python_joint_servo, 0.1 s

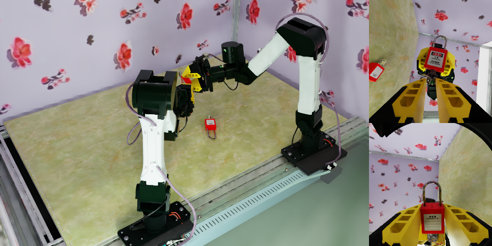R joints 20 100 43 46 -47 75, 370 -49 182, 40 91 -13, 7 -17 -98, 38. L joints -41 101 32 69 18 -101, 310 -23 176, 53 -85 -1, 16 9 98, 17. Camera -653 644 900, 67 -45 -59, -56 -83 0
right.servo_j([0.355, 1.737, 0.750, 0.805, -0.822, 1.302])
right.gripper.move(0.038)
left.servo_j([-0.720, 1.769, 0.559, 1.213, 0.312, -1.756])
left.gripper.move(0.017)

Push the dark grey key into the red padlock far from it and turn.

right.servo_j([0.367, 1.673, 0.793, 0.618, -0.803, 1.221])
right.gripper.move(0.000)
left.servo_j([-0.732, 1.687, 0.578, 1.066, 0.278, -1.671])
left.gripper.move(0.000)
